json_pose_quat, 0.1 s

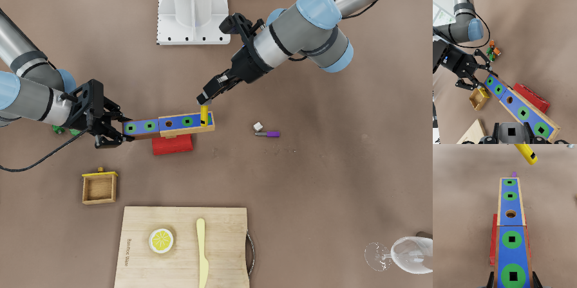R 499 -180 99, -7 64 -76, 99 11 0, 49. L 473 25 213, 14 -68 -72, -59 52 -61, 36. Camera 848 10 803, -39 5 -92, 5 100 4
{"right": {"position": [0.499, -0.180, 0.099], "rotation": [0.257, -0.628, -0.698, -0.228], "gripper": 0.049}, "left": {"position": [0.473, 0.025, 0.213], "rotation": [0.056, 0.317, -0.871, 0.371], "gripper": 0.036}}

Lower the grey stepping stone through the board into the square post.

{"right": {"gripper": 0.008}, "left": {"position": [0.479, -0.011, 0.204], "rotation": [0.139, 0.464, -0.797, 0.361], "gripper": 0.000}}
